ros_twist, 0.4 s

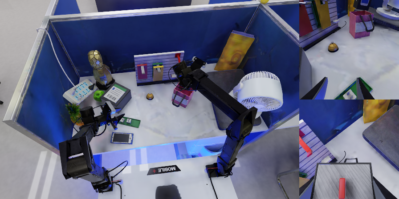R 451 -204 276, 70 -45 -56, -63 -76 -17, 72. L 338 201 141, 46 -85 -25, -88 -47 0, 40. Camera -131 96 939, 56 -7 -83, -12 -99 0

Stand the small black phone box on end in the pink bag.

right_twist: {linear: {x: 0.020, y: 0.000, z: -0.088}, angular: {x: -0.03, y: 0.11, z: -0.01}}
right_gripper: {position: 0.031}
left_twist: {linear: {x: 0.000, y: 0.000, z: 0.000}, angular: {x: 0.00, y: 0.00, z: 0.00}}
left_gripper: {position: 0.040}
